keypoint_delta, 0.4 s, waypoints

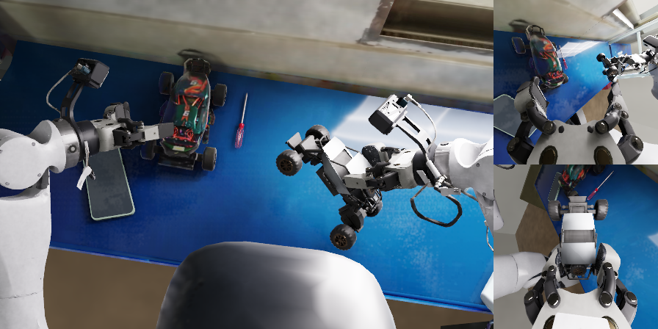R 185 1018 283, -78 61 13, 54 55 64, 68. L -158 994 360, 76 50 41, 64 -67 -37, 117. Camera 1199, 0 96 28, 100 0 0

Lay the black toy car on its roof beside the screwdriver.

R470510515499453567446433489 L552526513498430482576477447
